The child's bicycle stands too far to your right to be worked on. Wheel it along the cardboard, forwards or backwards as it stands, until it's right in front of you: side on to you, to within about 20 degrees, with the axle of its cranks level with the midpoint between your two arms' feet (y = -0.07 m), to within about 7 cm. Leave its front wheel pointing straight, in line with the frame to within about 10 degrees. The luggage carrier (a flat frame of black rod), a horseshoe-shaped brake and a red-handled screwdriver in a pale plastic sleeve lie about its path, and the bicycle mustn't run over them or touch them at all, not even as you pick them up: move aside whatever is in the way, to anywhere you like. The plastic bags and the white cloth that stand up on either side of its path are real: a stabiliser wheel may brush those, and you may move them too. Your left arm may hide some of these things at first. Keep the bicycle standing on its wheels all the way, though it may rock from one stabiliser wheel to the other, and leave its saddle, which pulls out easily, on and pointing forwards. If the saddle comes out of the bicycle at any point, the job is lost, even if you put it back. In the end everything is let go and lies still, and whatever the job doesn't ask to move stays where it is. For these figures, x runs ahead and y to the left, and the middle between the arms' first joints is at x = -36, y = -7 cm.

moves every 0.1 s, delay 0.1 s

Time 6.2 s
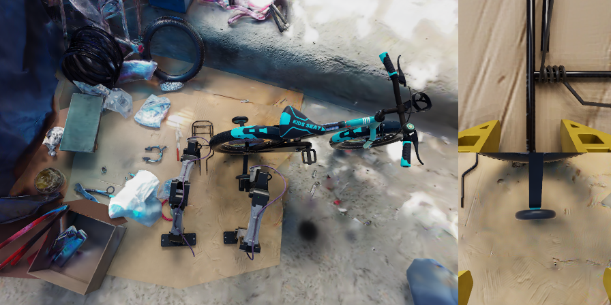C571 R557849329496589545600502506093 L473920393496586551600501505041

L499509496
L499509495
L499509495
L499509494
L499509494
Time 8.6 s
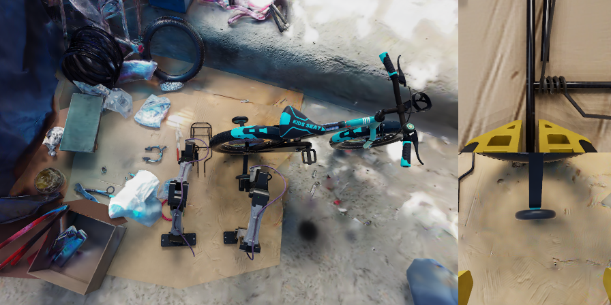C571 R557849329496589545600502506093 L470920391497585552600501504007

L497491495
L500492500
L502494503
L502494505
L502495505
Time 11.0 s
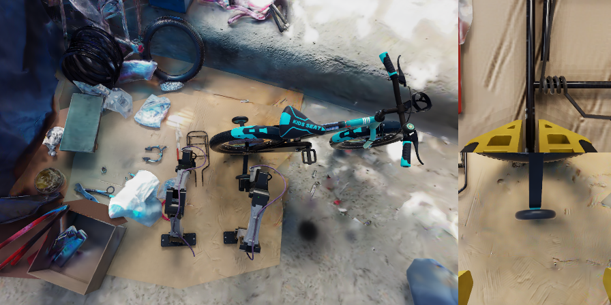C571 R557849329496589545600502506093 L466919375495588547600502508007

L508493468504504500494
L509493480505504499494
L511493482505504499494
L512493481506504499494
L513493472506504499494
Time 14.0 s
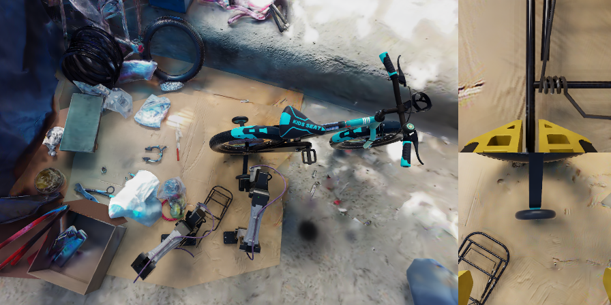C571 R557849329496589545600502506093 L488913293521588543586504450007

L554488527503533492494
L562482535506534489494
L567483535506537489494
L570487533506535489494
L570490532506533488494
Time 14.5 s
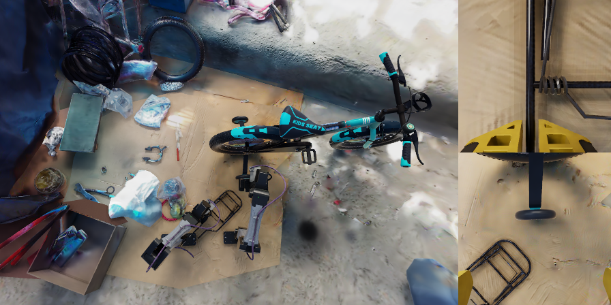C571 R557849329496589545600502506093 L499917299529591530568503426007

L565492529506529488494
L562493526505526489494
L558494522504524489494
L555495518503522490494
L549495515502520490494
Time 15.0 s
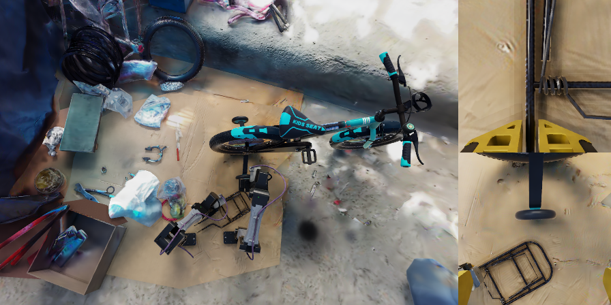C571 R557849329496589545600502506093 L513919307537590524549503413007

L544495512502517491494
L540496510502516491494
L536496507501514491494
L533498505501513491494
L531500504500511492494
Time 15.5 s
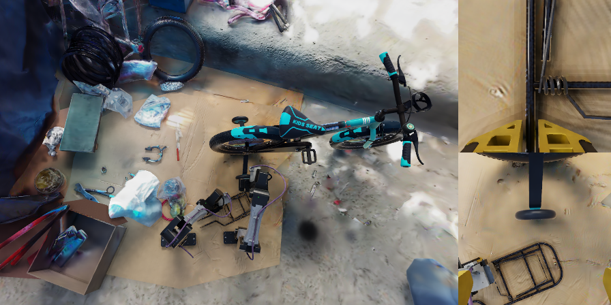C571 R557849329496589545600502506093 L520920310540589521541503409007

L530501503500510492494
L528502503500509492494
L525503502500509493494
L524503502500509493494
L523503503500508493494
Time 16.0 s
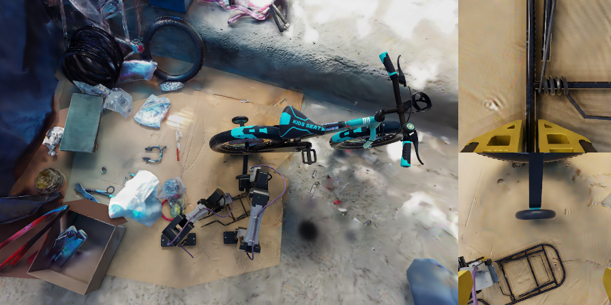C571 R557849329496589545600502506093 L522921311542589520539502408007

L522502503500508494530
L522502503500508494530
L521502502500508494522
L516505499499508496500
L511507497498507498500
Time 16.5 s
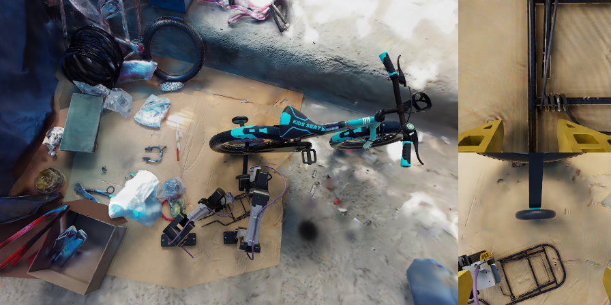C571 R557849329496589545600502506093 L526920312547586521537502407036

L506505496498505500500
L503503498
L500503497
L499503497
L498503497
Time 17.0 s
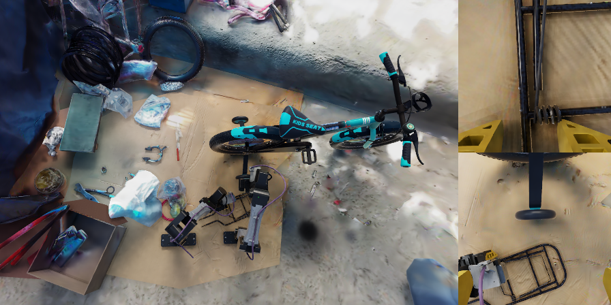C571 R557849329496589545600502506093 L529921312549585518532501405036

L498503497
L498503497
L498503497
L498503497
L498503497
L498503497
L498503498
L498503498
L498503498
L492492496
L486481494
L485460495
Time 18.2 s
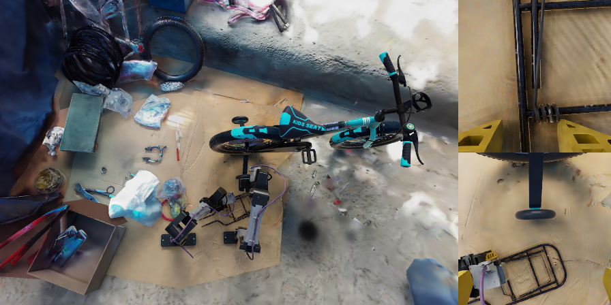C571 R557849329496589545600502506093 L528921311548586516531500405036

L487439500501498499500
L484435514503492497500
L475444525503486498500
L461466529500480500500
L457478530499477501500
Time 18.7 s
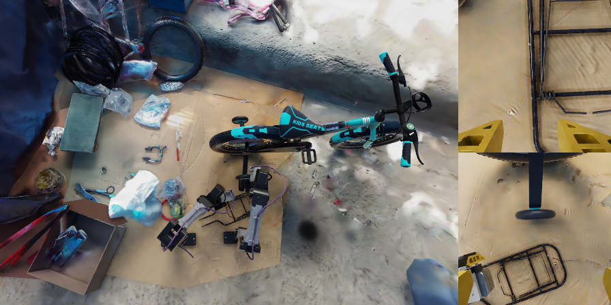C571 R557849329496589545600502506093 L524904314548586519536501407036

L463481527501479500500
L465477531503478499500
L465474536505477499500
L466473535506478499500
L464474536506477499500
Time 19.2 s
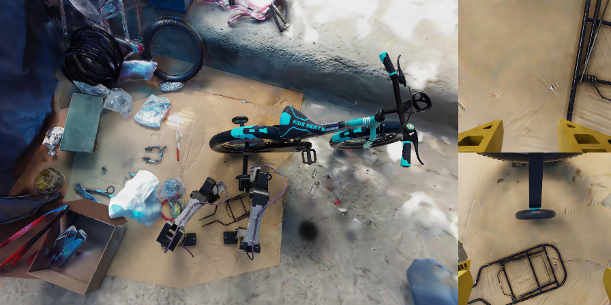C571 R557849329496589545600502506093 L512902323541588525556497417036

L462476536505476500500
L464477534505478500500
L462479536505477501505
L460484536504477501505
L460487534503477501500
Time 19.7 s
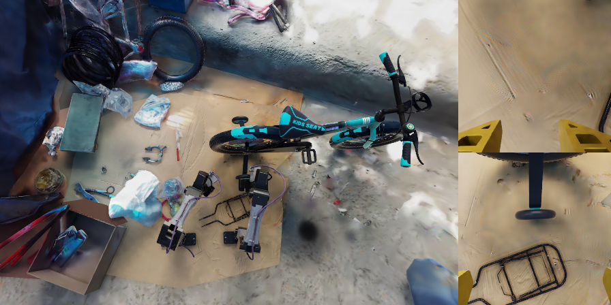C571 R557849329496589545600502506093 L502896335536586536573498432040

L458490534503477502500
L457490535503476502500
L458490535503477502500
L455491536503476502500
L454492536504476502500
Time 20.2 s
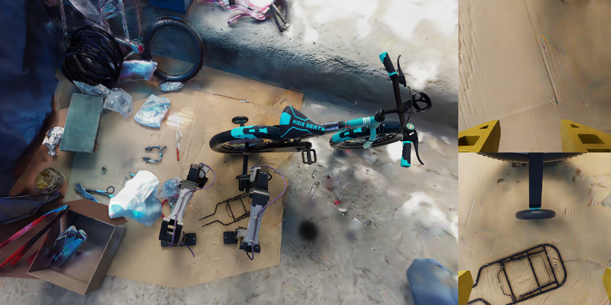C571 R557849329496589545600502506093 L490896346526587542587498450041

L453493535504476502500
L452494536504477502500
L452494538505477502500
L451493540506477502500
L461491531506481502500
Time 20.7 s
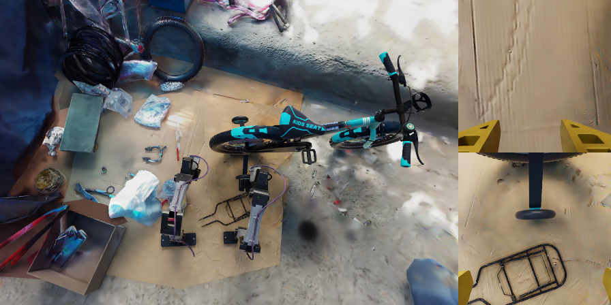C571 R557849329496589545600502506093 L477898357516588544596498471041

L461490532507481502500
L459490535507480502500
L454492539507479503500
L457492532507481503500
L461491527507482503500
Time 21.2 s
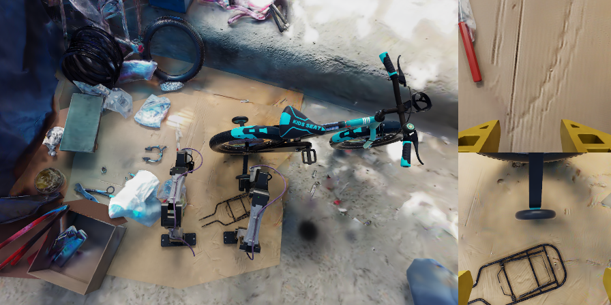C571 R557849329496589545600502506093 L467901367508589545599498488041

L465489525507484503500
L465488526507485503500
L466489523507485503500
L468490519506486503500
L471490517506488503500
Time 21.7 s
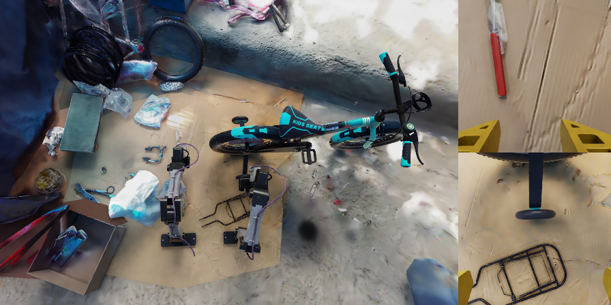C571 R557849329496589545600502506093 L460902373502589546600498499041

L473489516506489503500
L473489515506489503500
L472489515506489504500
L472489515506489504500
L474489513506490504500
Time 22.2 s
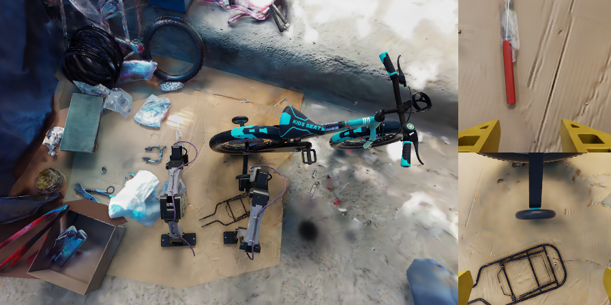C571 R557849329496589545600502506093 L457902376500588547600498504041

L476488510506491503500
L478488509506492503500
L479487509506492503500
L479487509506493503500
L480487509506493503500
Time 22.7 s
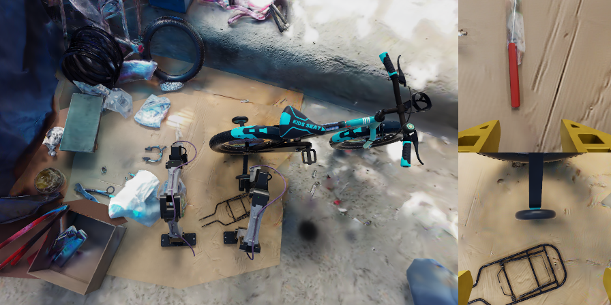C571 R557849329496589545600502506093 L456903377498588547600499506041

L482488509505494503500
L489490507504496502500
L496493505503498502500
L499497502
hold
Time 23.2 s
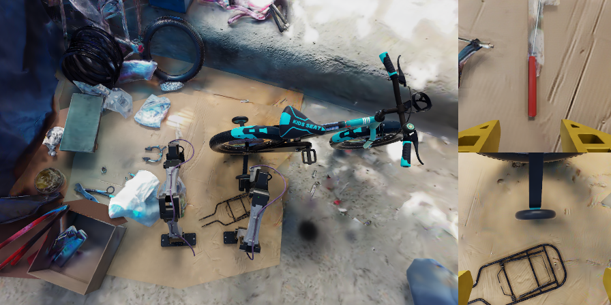C571 R557849329496589545600502506093 L451900379493586550599501512041

L502499499
L502499499
L502499499
L502499499
L502499499
L501499499
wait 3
L500508503
L499517508500499499500
L499530515
L499544520
L499546520
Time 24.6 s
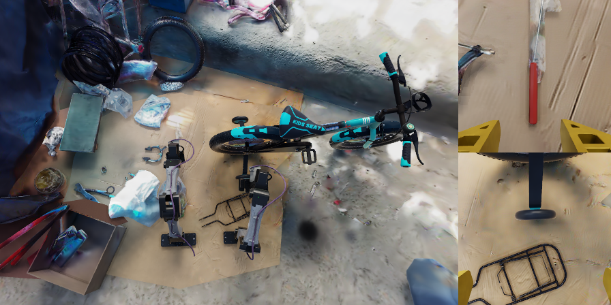C571 R557849329496589545600502506093 L450903381492585551599501513041

L499545516
L500540514
L500534512
L500534506
L500530499
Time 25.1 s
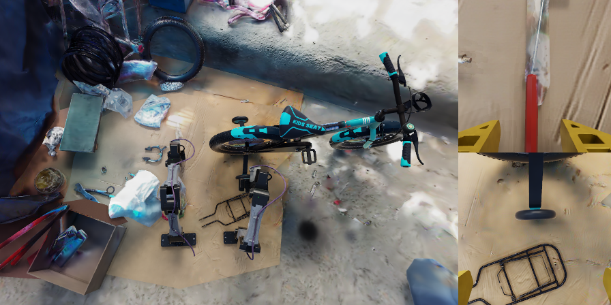C571 R557849329496589545600502506093 L450915387492585552599501513041

L501527496
L501523494497499500500
L501523493496499500500
L501523492495499499500
L500524491495499499500
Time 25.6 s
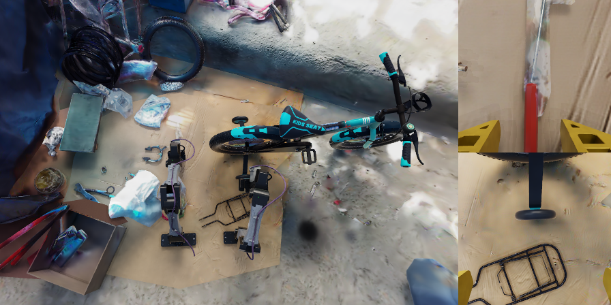C571 R557849329496589545600502506093 L450917388492584554599501514041

L500522491495500500500
L501514494497500500500
L500506497498500500460
L500506496498500500460
L500506496497500500483
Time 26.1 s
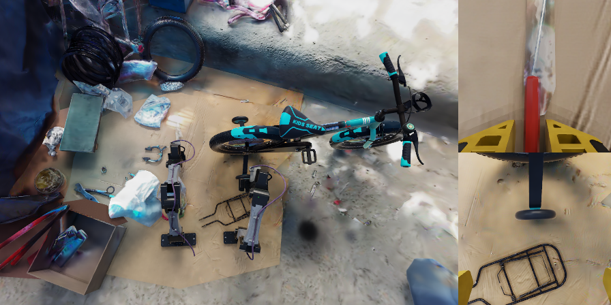C571 R557849329496589545600502506093 L450921387492585553599501514014

L501506495497500500491
L500506495497500500491
L500506495497500500491
L500496495
L500486495
L504471492
L509456489
L507457490
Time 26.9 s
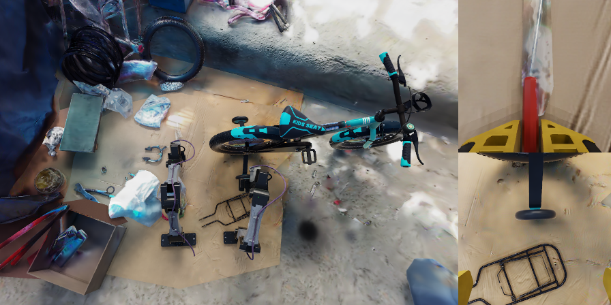C571 R557849329496589545600502506093 L450920387492586551599501514011

L506459493
L504462499503500500491
L503463504505500500491
L502463504505500500491
L502465506506500500490
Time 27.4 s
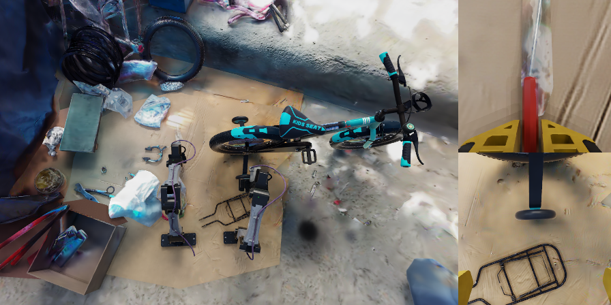C571 R557849329496589545600502506093 L451918382492589545599502515011

L501469510508501500490
L500475514509500501491
L500484512507500500490
L500493509505500500491
L500498507503500500491
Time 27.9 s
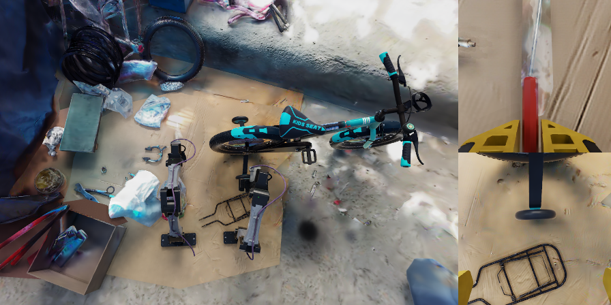C571 R557849329496589545600502506093 L451911383492588548599501515011

L500499506503500500491
L500499505
L500500504
hold
hold
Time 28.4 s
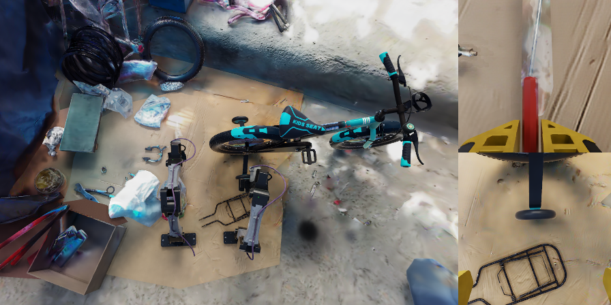C571 R557849329496589545600502506093 L451910385492586551599501515011

L500503499
L500503499
L500503498
L500503498
L500503498
L500503498
L500503498
L486498497499499500490
L471494495499498500490
L461490494499497500490
L465490494
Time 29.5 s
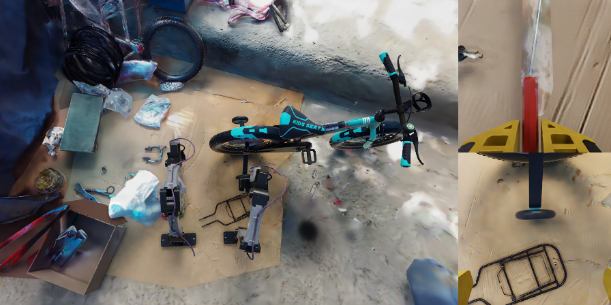C571 R557849329496589545600502506093 L448909385490586551599501517011

L465487494499499500491
L467485494499500500491
L462483494499500499491
L456485492499499499491
L453489490499499499491
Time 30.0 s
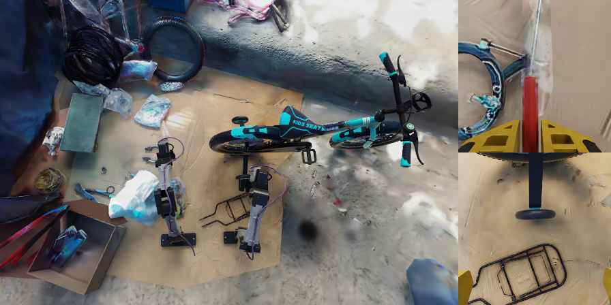C571 R557849329496589545600502506093 L432906384486585550597502524011

L456494489498500499491
L459499490498500499491
L459501492498500498491
L458507492497500498491
L472512493496502497491
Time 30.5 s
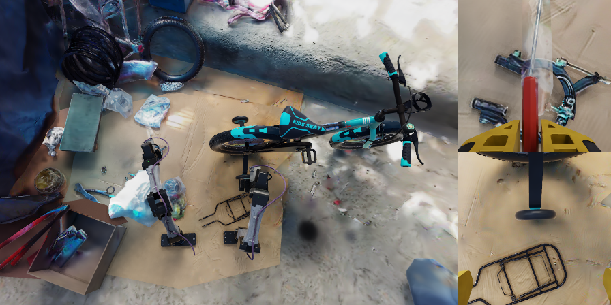C571 R557849329496589545600502506093 L413901381481583552595502531011

L472519492494502497491
L472522491493502496491
L464521492494501496491
L471519491495500496491
L470519489495500496491
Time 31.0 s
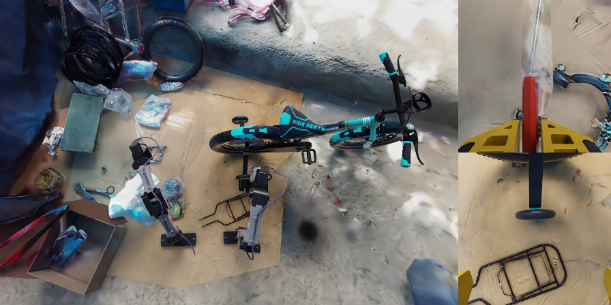C571 R557849329496589545600502506093 L396901380478583551593503536011

L470519490495501496491
L464519492495501496491
L472520492495501496491
L471522489495500495491
L471524489495501495491
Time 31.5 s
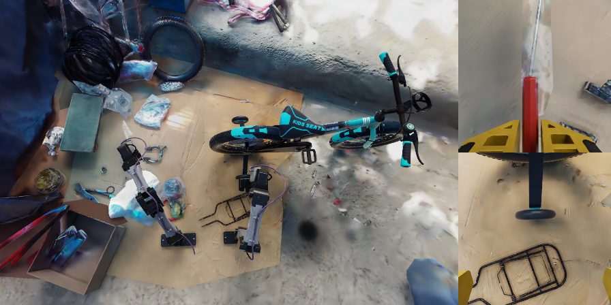C571 R557849329496589545600502506093 L384901379476583550592503539011

L469524492495501495490
L466532489495500495491
L469538488495500495491
L482537489495502494491
L489539492495503494491
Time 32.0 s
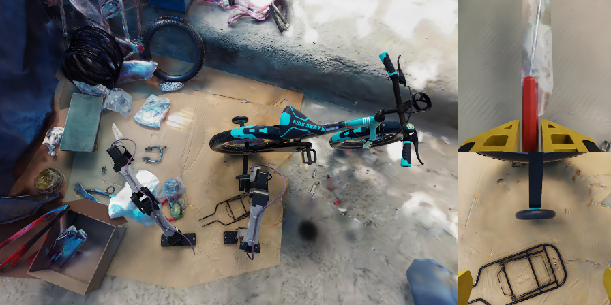C571 R557849329496589545600502506093 L370905377473583549590503543011

L493536495496503495491
L493535496497503496490
L493533496498503496491
L494530496498503497491
L495528498499503497491
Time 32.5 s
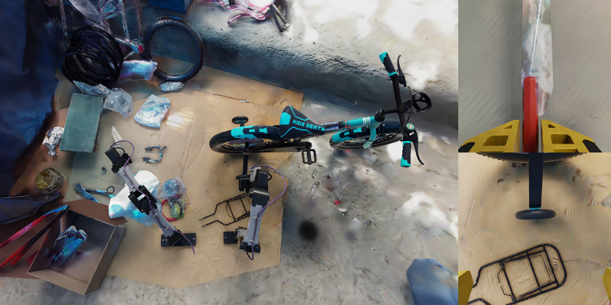C571 R557849329496589545600502506093 L367912376475585546590503543011

L497527499499503497491
L498527499499503497491
L499528498499503497491
L499529497499503497491
L500528496499503497491
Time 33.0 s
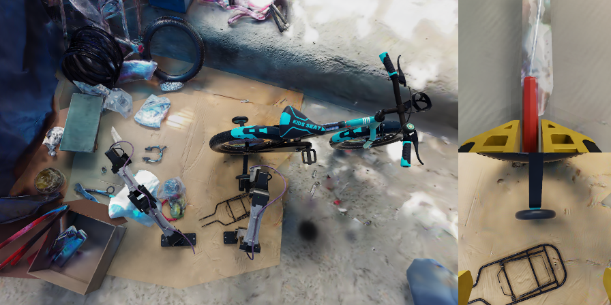C571 R557849329496589545600502506093 L366914376475584547590503543011

L502531494498503496490
L503534493497502495491
L502532493497502495533
L502530493497502495533
L503530492496502495524
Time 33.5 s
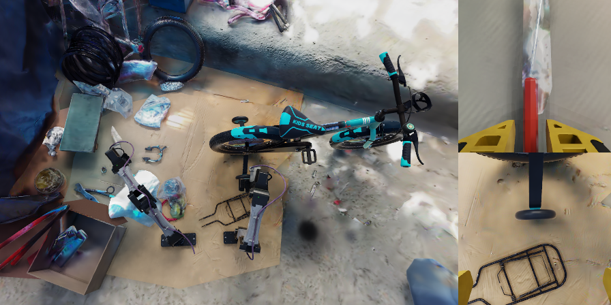C571 R557849329496589545600502506093 L365914377473583549590504543042

L503531492496502494500
L503531492496502494500
L503531492496502494500
L503527492496502495500
L503517494497502497500
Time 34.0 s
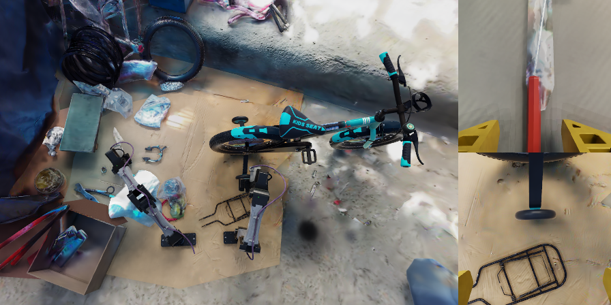C571 R557849329496589545600502506093 L365920376477585547590501543043

L503506496
L504505498
L504505498
L504505498
L504505497
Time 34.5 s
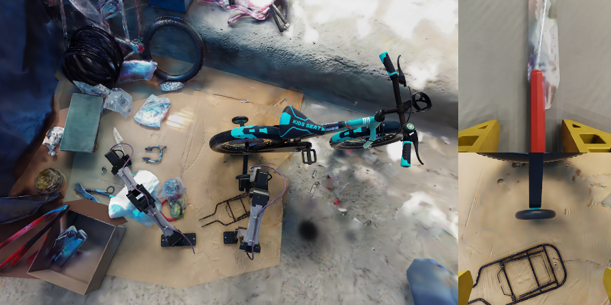C571 R557849329496589545600502506093 L365921376477585547591501541043

L504505498
L503505497
L503504497
L503505497
L503504497
L503504497
L505494492
L508484487
L509465486
L507445488
L515433495498502500507
L522421503498504501507
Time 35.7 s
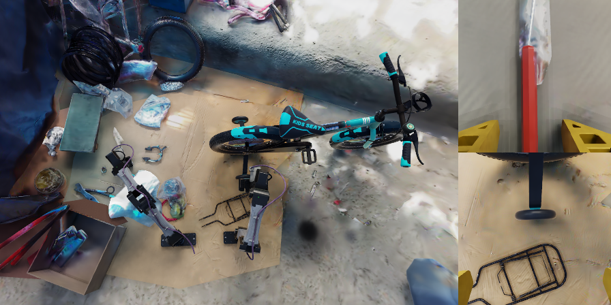C571 R557849329496589545600502506093 L369920372482589543591499541044

L515423509502504504514
L507428511505503507511
L515436511504504507506
L523439510502505506500
L530435514501507506500
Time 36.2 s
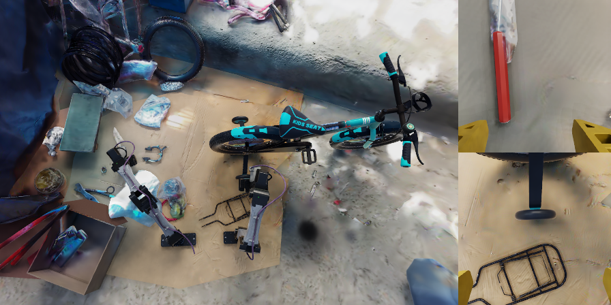C571 R557849329496589545600502506093 L377913371489593536593497536059

L521435515503506508508
L522435514503506508508
L525441509502505507505
L529443508501506506500
L533445508500506506505
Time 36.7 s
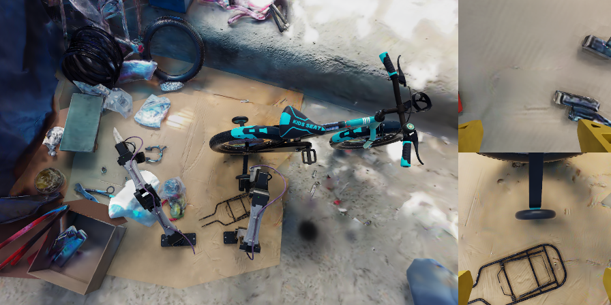C571 R557849329496589545600502506093 L390909374495595530596497527067

L538446511501507507500
L536451509501507506500
L536458507501506506500
L534461505501505505500
L531462506502504506500
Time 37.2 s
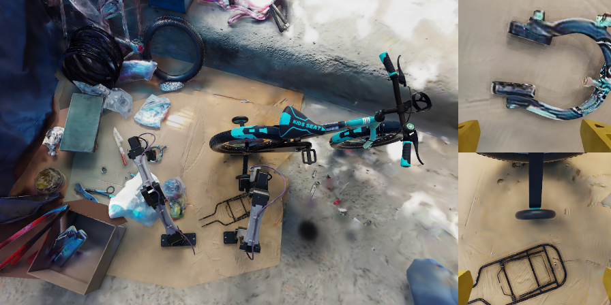C571 R557849329496589545600502506093 L407907376500598522599497515072

L521462504503502506500
L518464502504501505500
L514466501504500505500
L513466501504499505500
L511465504505499505500
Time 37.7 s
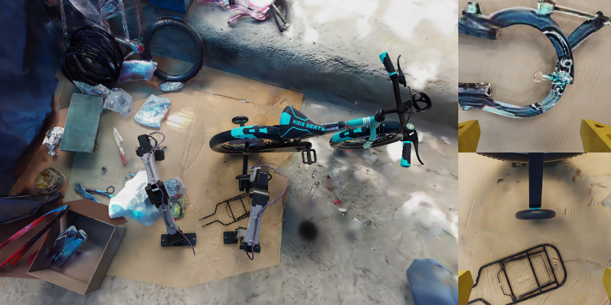C571 R557849329496589545600502506093 L418908377502599517600497507072

L511465505505499505500
L509465504505499505500
L506466503505498504500
L505466503505498504500
L505467503505498504500
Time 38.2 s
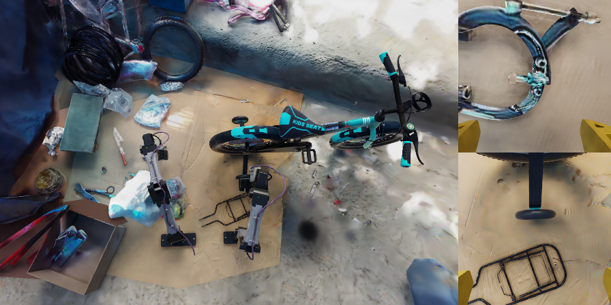C571 R557849329496589545600502506093 L423909377503599515600497504072

L505467503505498504500
L503467504506498505500
L501467504506498505500
L498467503506497505500
L497466504507497505500
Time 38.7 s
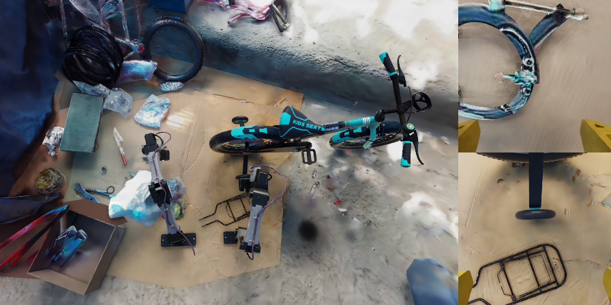C571 R557849329496589545600502506093 L425909377503599514600496503072

L497466504507497505500
L497466504507497505500
L497467504507498504500
L498473504505498503500
L499485503503499502500
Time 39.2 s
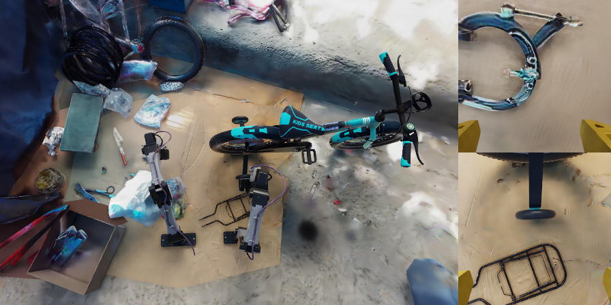C571 R557849329496589545600502506093 L425903378500598517600499505072

L499495502
hold
hold
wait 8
L498508506500503500500
L497517510500505500500
